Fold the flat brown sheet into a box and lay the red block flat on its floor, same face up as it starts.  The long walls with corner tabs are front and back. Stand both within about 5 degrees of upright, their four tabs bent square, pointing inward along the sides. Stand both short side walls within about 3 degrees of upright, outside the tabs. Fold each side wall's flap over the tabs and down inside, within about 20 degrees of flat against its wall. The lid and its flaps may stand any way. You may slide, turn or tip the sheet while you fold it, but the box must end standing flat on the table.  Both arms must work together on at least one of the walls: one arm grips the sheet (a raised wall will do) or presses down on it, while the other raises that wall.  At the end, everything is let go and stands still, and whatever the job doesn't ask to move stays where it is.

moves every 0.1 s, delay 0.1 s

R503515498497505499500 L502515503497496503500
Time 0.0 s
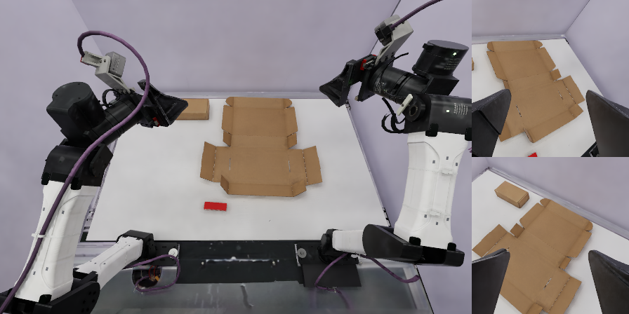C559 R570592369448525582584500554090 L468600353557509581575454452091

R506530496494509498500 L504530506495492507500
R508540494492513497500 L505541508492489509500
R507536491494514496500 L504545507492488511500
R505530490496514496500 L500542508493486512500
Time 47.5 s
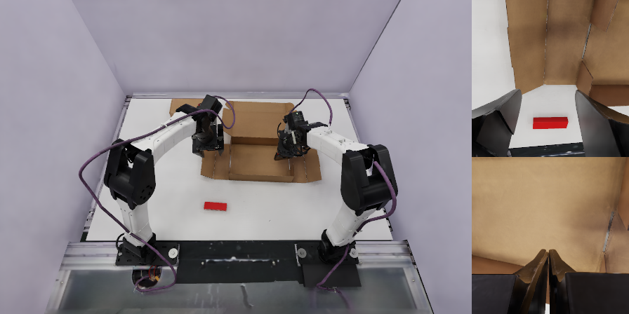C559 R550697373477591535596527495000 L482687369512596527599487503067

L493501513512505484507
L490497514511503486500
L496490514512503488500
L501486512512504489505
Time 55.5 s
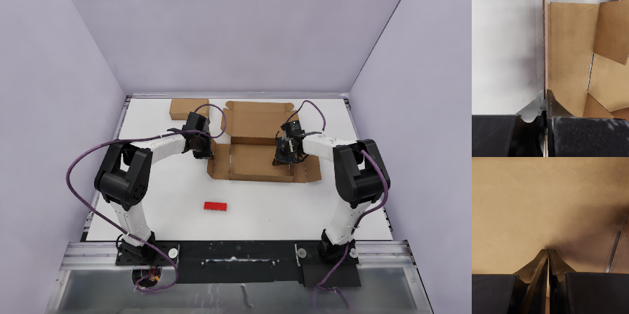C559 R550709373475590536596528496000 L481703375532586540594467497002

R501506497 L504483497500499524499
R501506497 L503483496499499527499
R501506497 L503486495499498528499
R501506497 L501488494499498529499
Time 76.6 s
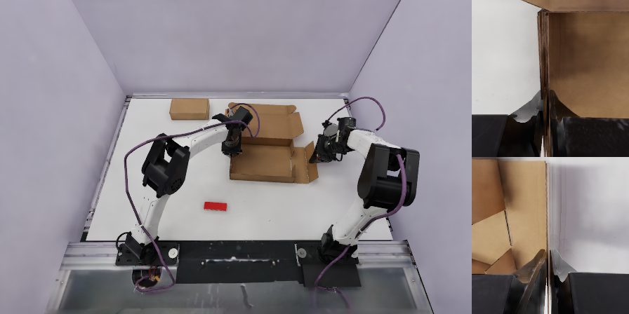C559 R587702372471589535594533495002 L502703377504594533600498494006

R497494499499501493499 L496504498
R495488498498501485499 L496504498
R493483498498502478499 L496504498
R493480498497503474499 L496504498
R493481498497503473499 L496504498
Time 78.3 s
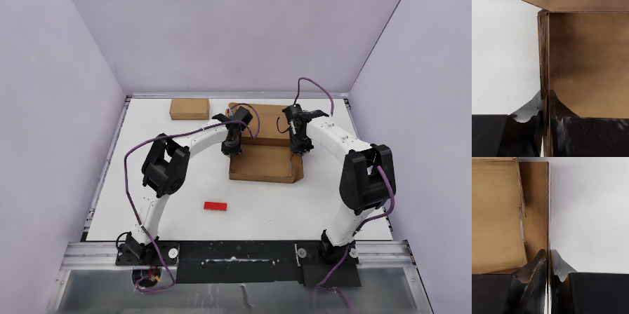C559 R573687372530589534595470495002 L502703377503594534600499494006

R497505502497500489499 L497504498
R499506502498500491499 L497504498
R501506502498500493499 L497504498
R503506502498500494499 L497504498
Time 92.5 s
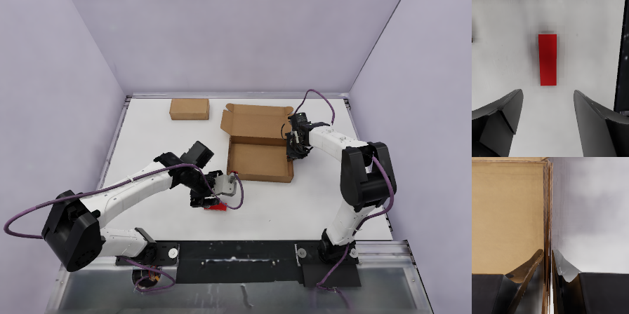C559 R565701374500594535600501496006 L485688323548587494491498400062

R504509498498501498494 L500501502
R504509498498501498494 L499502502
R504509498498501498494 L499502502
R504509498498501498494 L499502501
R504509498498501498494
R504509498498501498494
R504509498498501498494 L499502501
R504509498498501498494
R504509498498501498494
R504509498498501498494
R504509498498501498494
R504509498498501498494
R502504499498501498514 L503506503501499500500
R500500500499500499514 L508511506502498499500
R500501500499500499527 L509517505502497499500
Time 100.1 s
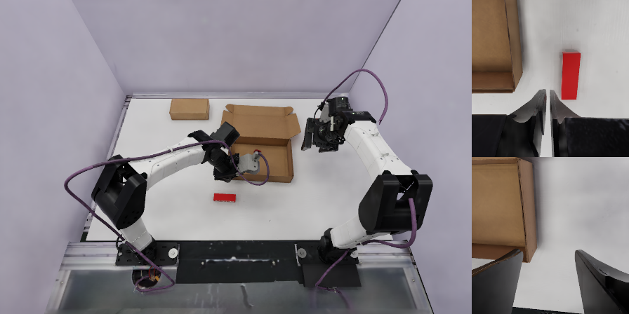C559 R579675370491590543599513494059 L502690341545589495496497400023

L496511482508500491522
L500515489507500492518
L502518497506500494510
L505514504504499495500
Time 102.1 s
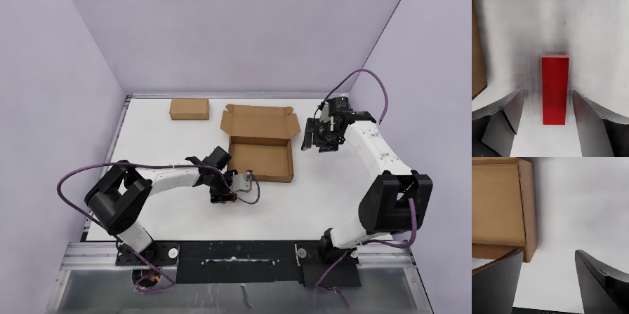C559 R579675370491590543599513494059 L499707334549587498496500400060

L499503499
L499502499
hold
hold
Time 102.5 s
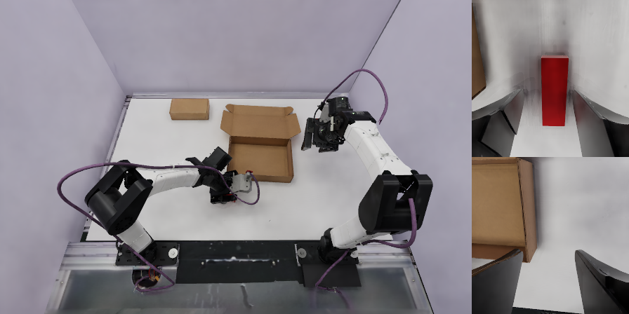C559 R579675370491590543599513494059 L498707333549587498496500400060

hold
L499503498
L498505496
L498507496499500501500
L498506496
L499505497499500501500
L499503498499500501488
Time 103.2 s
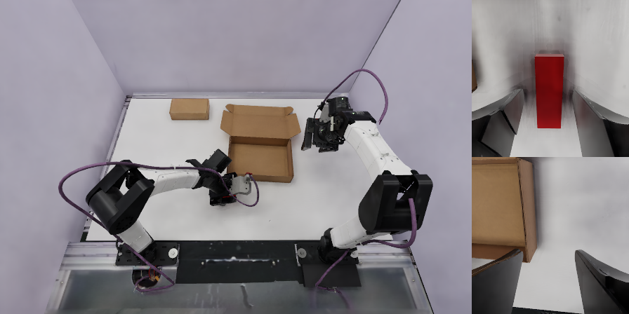C559 R579675370491590543599513494059 L498709332549587497496499400060

L499502498499500501488
L499502498499500501491
L498502499
L498502499
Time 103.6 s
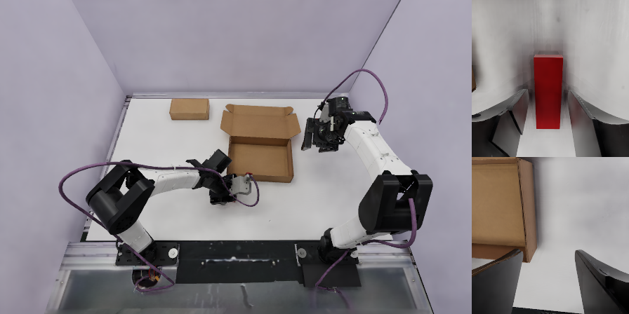C559 R579675370491590543599513494059 L498709332549587497496499400049

L499502499
L499502499500500501460
L499502499500500501460
L498502499500500501463
L498502498500500501474
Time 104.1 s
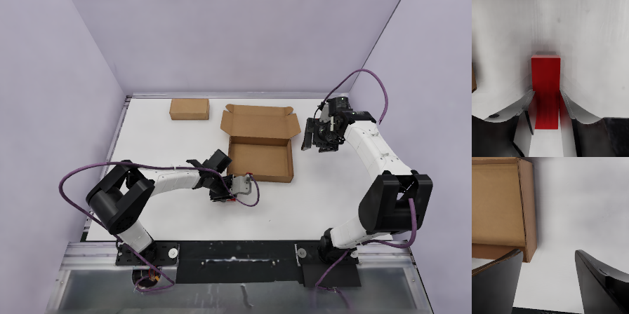C559 R579675370491590543599513494059 L498709332549587497496499400027

L498502498499500501474
L498502498499500501474
L498502498
L498502498
L498502498
L498502499
L498502498
L498502498
L498502498
L498502498
L495495495498500502490
L492489492496500504490
L491473493495501505490
L491458494494501506490
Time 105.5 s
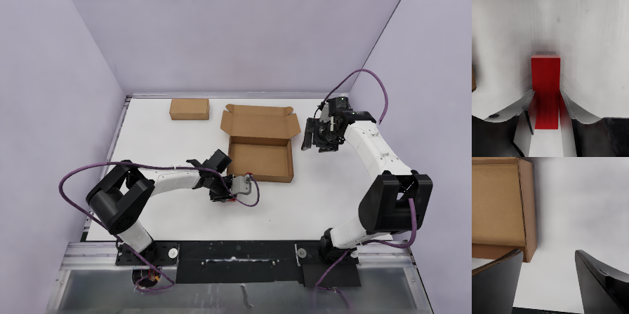C559 R579675370491590543599513494059 L497709331547588496497498400027

L501442505497501503490
L510432516501501498490
L516438524503501496490
L517448527503502496490
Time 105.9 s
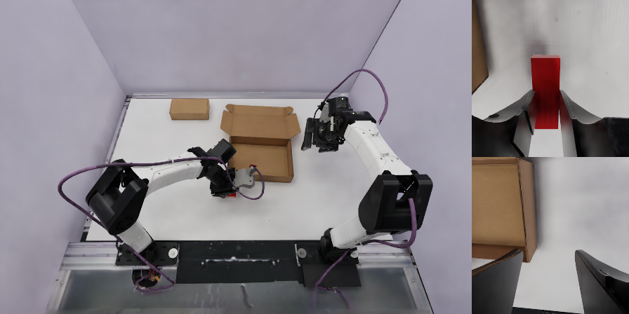C559 R579675370491590543599513494059 L499698333544590493497493400027

L514462526502502497490
L514477531
L515487534
L513489530
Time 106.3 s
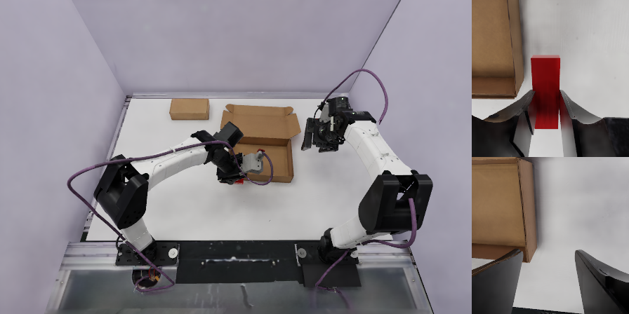C559 R579675370491590543599513494059 L505688342545589495496496400027

L516488532
L517487533
L515485530500501497490
L517487533501501496490
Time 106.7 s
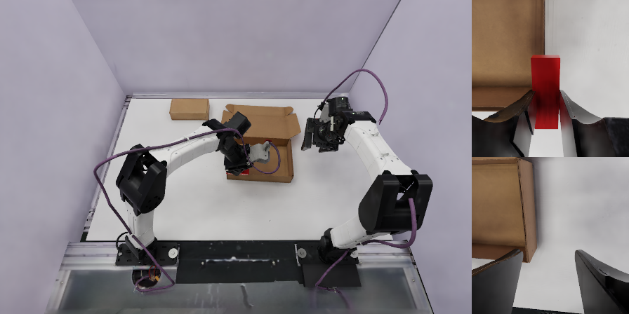C559 R579675370491590543599513494059 L511689352544590495496496400027

L516488532500501496490
L517487533501501496490
L517491533501501495490
L512495526500501496490
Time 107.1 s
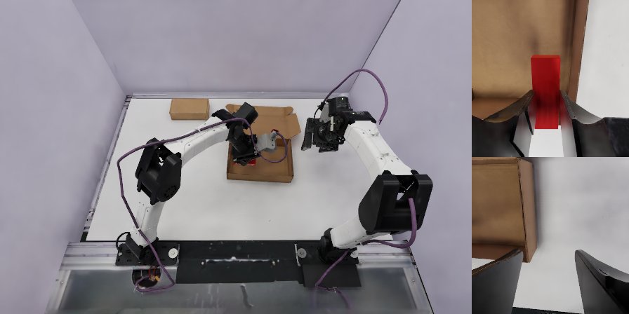C559 R579675370491590543599513494059 L518690364545589496497497400027

L511496523500501496490
L509494520501501496490
L508492517501501495490
L505491514501502495490
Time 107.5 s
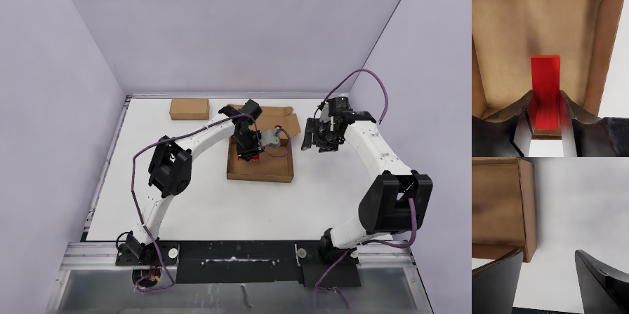C559 R579675370491590543599513494059 L521693369544590496497497400027

L504490512501501495490
L503492511501501495490
L503493510500501495490
L504492511501501495490
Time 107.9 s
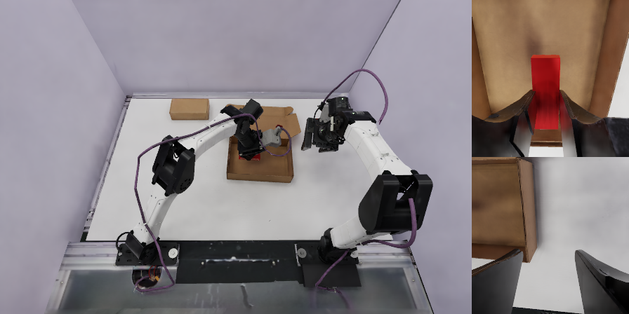C559 R579675370491590543599513494059 L522695370544590496497497400027

L505492513501501495490
L504489511501501495490
L503487510501501495490
L501485507501502495490
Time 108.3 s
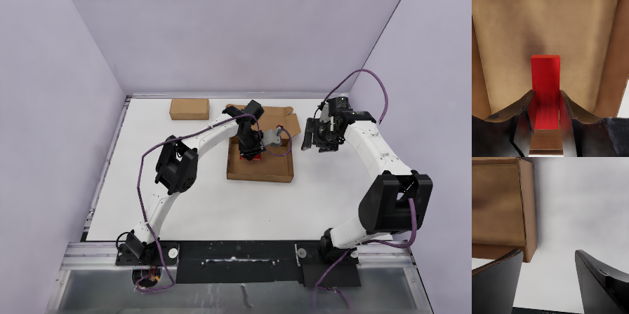C559 R579675370491590543599513494059 L523697372544590496497497400027

L500484507501502495490
L500485506501501495490
L500485506501501495490
L501486505501501495490
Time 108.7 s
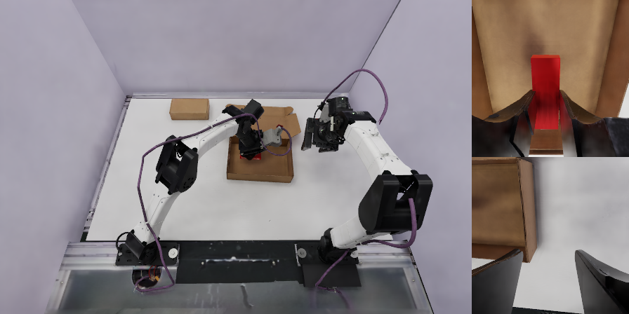C559 R579675370491590543599513494059 L523697373545589496497497400027

L502487503501501496490
L503490501501501497490
L502492499
L501494499
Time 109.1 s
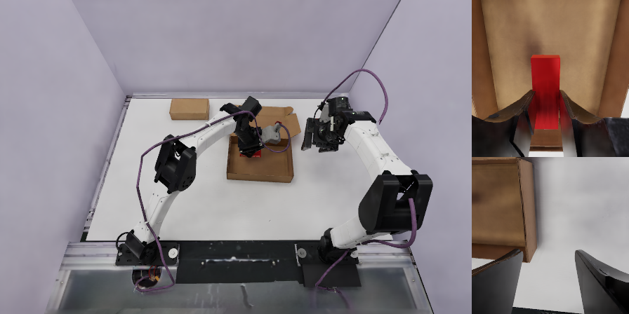C559 R579675370491590543599513494059 L523695374548588496496497400027

L501495499
L500495500
L501495500
L500495500
L500495500
L500495500
L500496500
L500496500
hold
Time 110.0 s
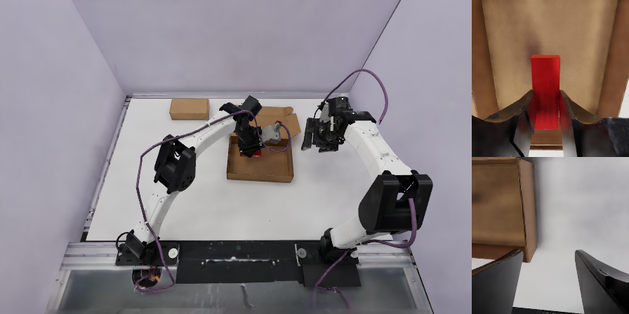C559 R579675370491590543599513494059 L523694374548588496496497400027

hold
L500503499
L500503499
L500503499
L500503499
L500503499
L502516502501500500490
L504526504502500499490
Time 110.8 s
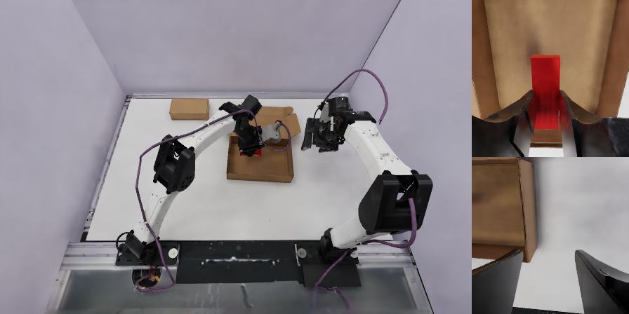C559 R579675370491590543599513494059 L523693374548587496496498400027

L505532506503500498490
L506522509504500497490
L506517509504500497490
L505514507503500498490
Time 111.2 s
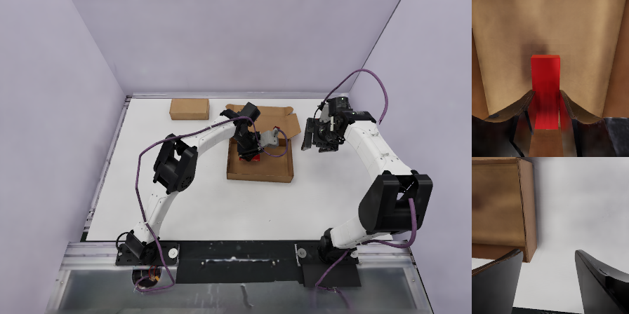C559 R579675370491590543599513494059 L523701374549587496496498400027

L503517503
L501517501500500501490
L501516501
L501515501
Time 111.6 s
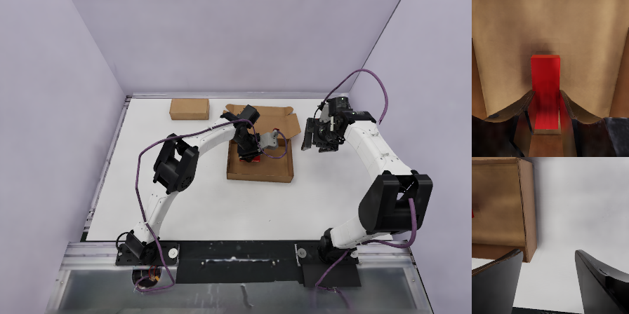C559 R579675370491590543599513494059 L523704374549587497496499400027

L500518501
L499520500
L499517501499500501490
L500515502
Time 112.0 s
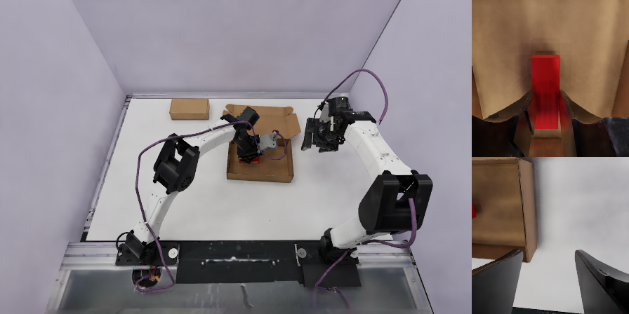C559 R579675370491590543599513494059 L523706373549587497496498400027

L501513502
L501513502
L501513501
L501513501
L501513501
L501513501
L500513500
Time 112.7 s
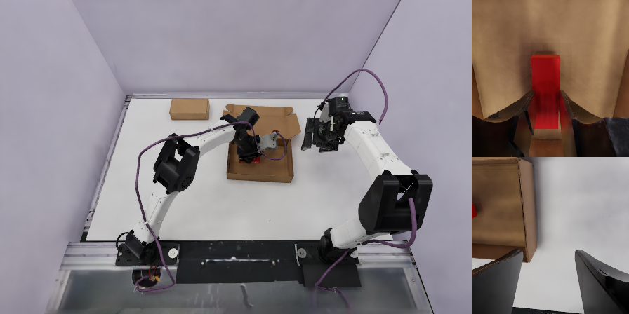C559 R579675370491590543599513494059 L523706374549587497496499400027

L500512499
L499509499
L499503500
L499502500
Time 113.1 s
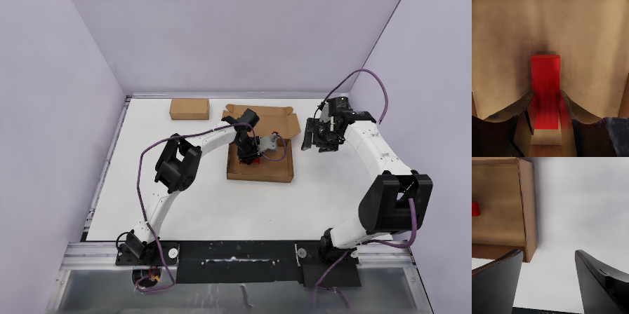C559 R579675370491590543599513494059 L523709374549587496496498400027

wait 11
L500501500500500501527
L500501500500500501527
L500501500500500501526
L499502502
L499501502
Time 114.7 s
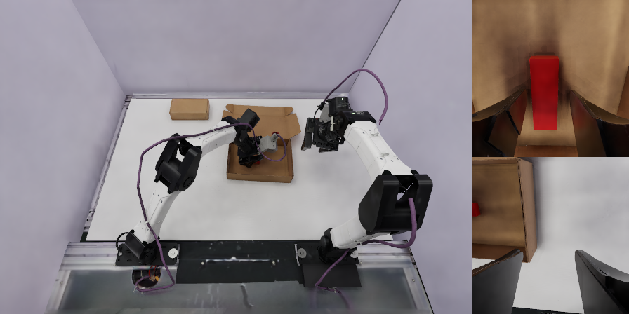C559 R579675370491590543599513494059 L523709373549587496496497400053

L499502501
L498501501
L496494498499500502500
L493487495498500503500
L488469490496500504500
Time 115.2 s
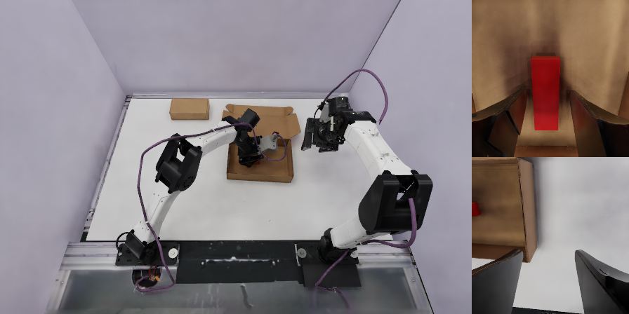C559 R579675370491590543599513494059 L523709374548587496496498400053

L483452486494500505500
L491430495498500500500
L499415505503500495500
L492423505502492495500
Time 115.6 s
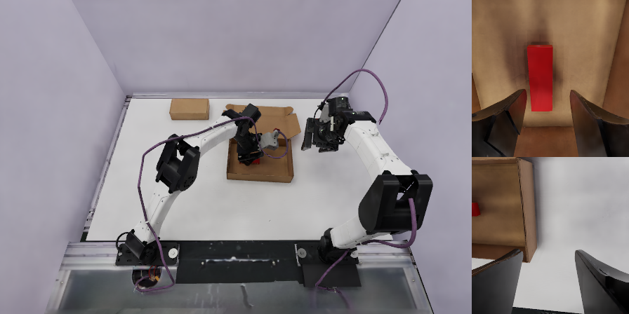C559 R579675370491590543599513494059 L522700373545589494496495400054

L479439500499485497500
L467459496495478499500
L463461498495473498500
L463458500497471497500
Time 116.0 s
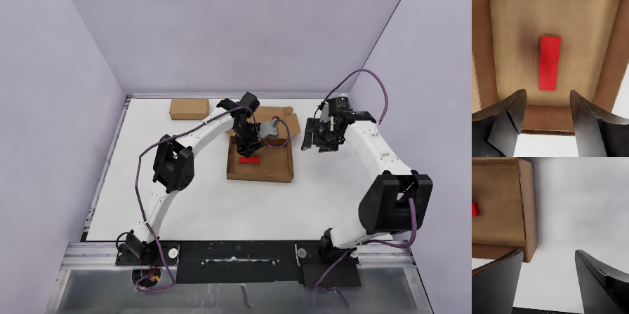C559 R579675370491590543599513494059 L518691374545590497506494400054

L466456502500471495500
L467457502501471495500
L467460502501472495500
L467462503501472495500
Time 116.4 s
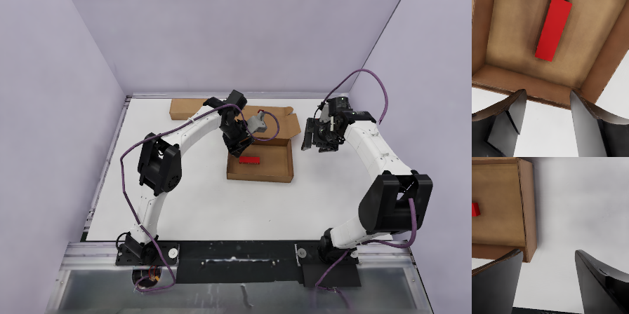C559 R579675370491590543599513494059 L507688373541591504532489406054

L466464503500472495500
L465465502500473496505
L468466501501475496505
L476467500503481495500
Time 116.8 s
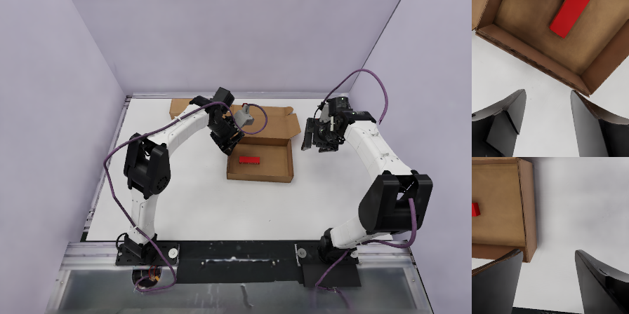C559 R579675370491590543599513494059 L497685373538592510554487417057

L480468500503484495500
L483469500504486495500
L484470501504487495500
L484471500504488496500
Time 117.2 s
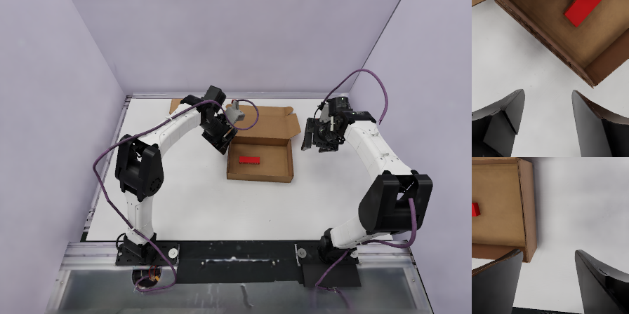C559 R579675370491590543599513494059 L491684373536592513565486425058

L487471500504490495500
L489471500504491495500
L488472499504491496500
L488472499504491496500
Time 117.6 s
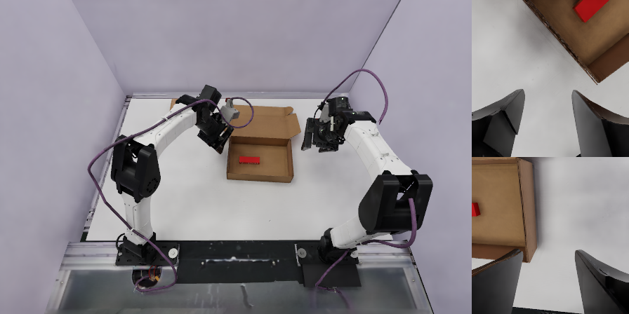C559 R579675370491590543599513494059 L488683374535593515570485430058

L488472498504491496500
L490473498504492496500
L493473498505494496500
L495474498505496496500
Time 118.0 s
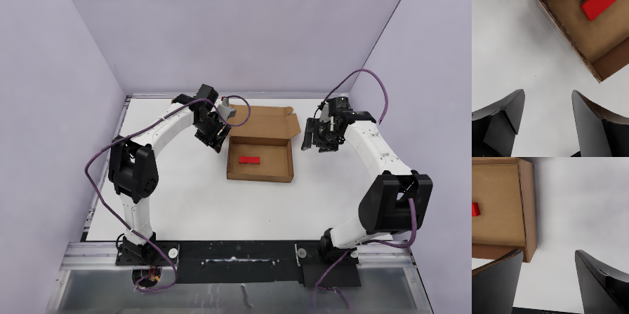C559 R579675370491590543599513494059 L485683374533593516574485434058

L496474498505497496500
L496474498505497495500
L496474498505497495500
L497475499505497495500
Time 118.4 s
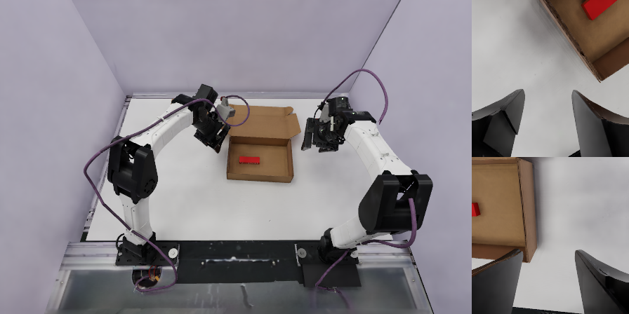C559 R579675370491590543599513494059 L485682373533593517575485435058

L500479500504498496500
L502488500503499497500
L503498499
L503503500
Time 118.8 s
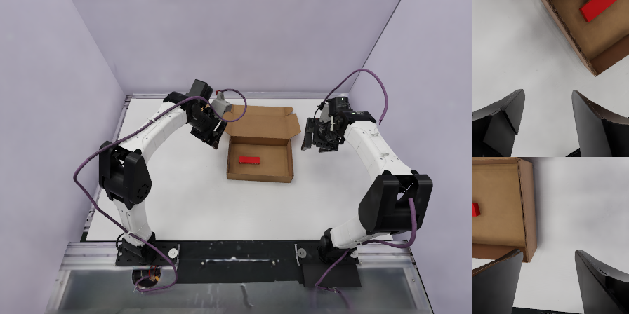C559 R579675370491590543599513494059 L483675373535591523576486437058

L502503499
L502502500
L502502500
L501502500
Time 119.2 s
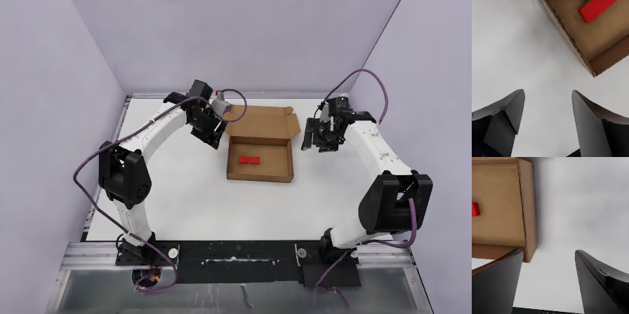C559 R579675370491590543599513494059 L484676373536590523576486437058

L501502499
L501502499
L500502499
hold
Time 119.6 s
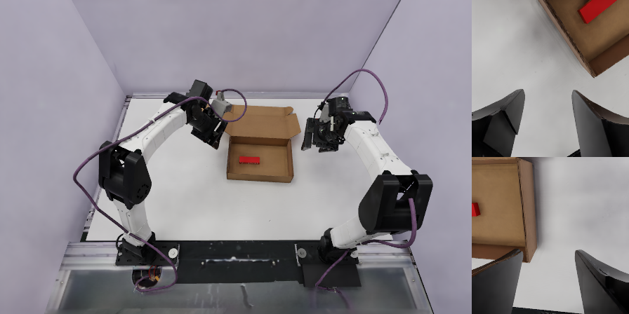C559 R579675370491590543599513494059 L484676373536590523576486437058

hold
hold
hold
hold
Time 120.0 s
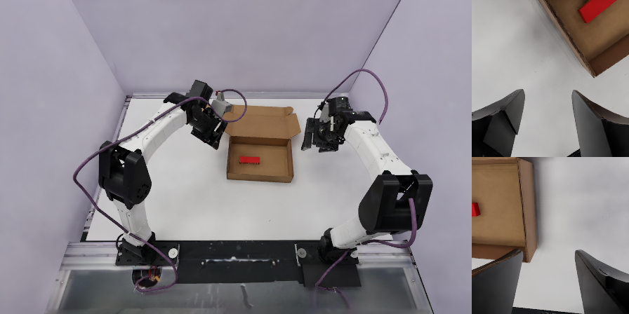C559 R579675370491590543599513494059 L484676373536590523576485437058

hold
hold
hold
hold
